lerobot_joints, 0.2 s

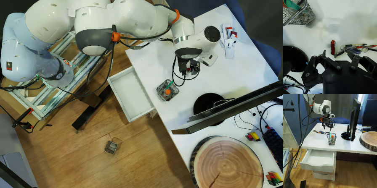R joints 43 51 1 -85 0 136 -1, 505 503 82, -1 2 -100, -72 69 2, 88. Camera 526 42 1038, -13 16 -98, 78 63 0
{"j1.pos": 43.3, "j2.pos": 50.8, "j3.pos": 1.4, "j4.pos": -85.1, "j5.pos": -0.2, "j6.pos": 136.5, "j7.pos": -1.1, "grip.pos": 100}

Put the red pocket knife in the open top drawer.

{"j1.pos": 43.0, "j2.pos": 53.5, "j3.pos": 1.4, "j4.pos": -80.6, "j5.pos": -1.5, "j6.pos": 134.2, "j7.pos": -4.0, "grip.pos": 100}
